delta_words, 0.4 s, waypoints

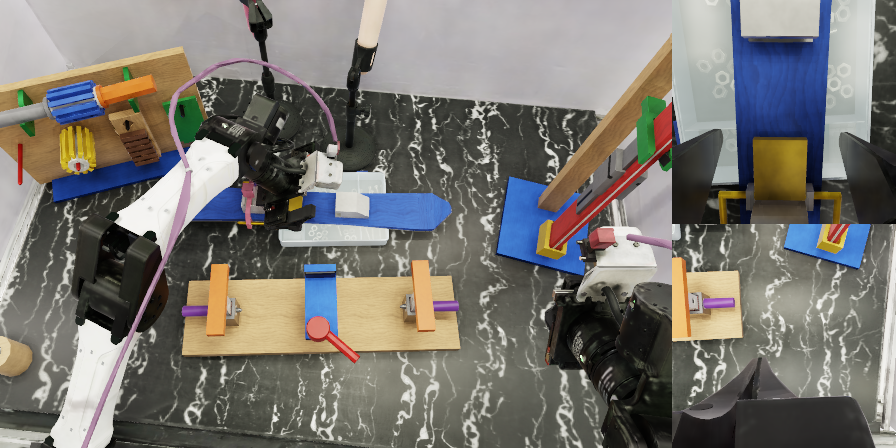R 272 604 157, 1 66 75, 100 -1 0, 0. L -54 847 425, 61 79 -3, -4 0 -100, 87. Camera 893, 1 91 41, 100 -1 0

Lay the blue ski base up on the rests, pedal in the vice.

L right 0 tipaway 0 close 66
